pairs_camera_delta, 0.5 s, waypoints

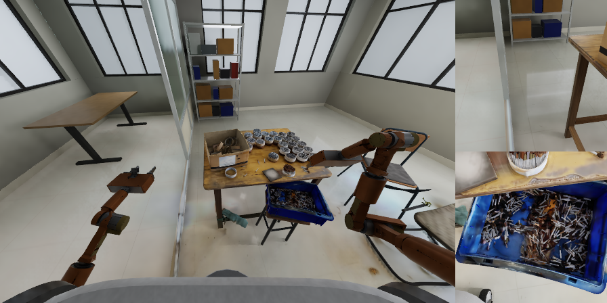R 456 73 644, -1 38 92, 100 1 0, 84. L -446 93 692, 2 -50 86, 100 2 -1, 84. Base. Camera 719, 0 -77 -64

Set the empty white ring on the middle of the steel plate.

R: position x=+0 y=+0 z=+0 | L: position x=+0 y=+0 z=+0 | base forward=+24 left=+10 turn_left=+1.8
